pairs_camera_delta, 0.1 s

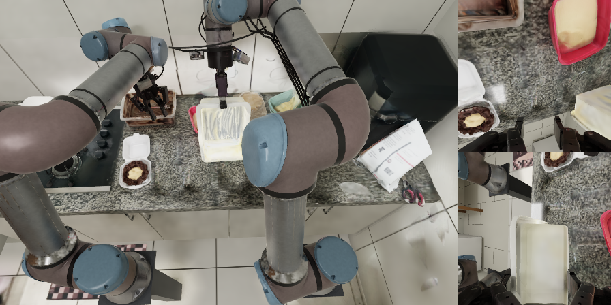R -20 -156 820, 5 90 44, -6 -44 90, 73. L -252 -135 923, 32 84 44, 94 -22 -27, 42. Camera 932, 0 -52 -85

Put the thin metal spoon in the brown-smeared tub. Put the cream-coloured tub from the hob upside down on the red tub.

R: position x=-6 y=-22 z=-15 rotation rx=+21.1 ry=-3.9 rz=-1.8 grip=-40 | L: position x=-47 y=-46 z=+39 rotation rx=-8.9 ry=-9.3 rz=-21.1 grip=-1
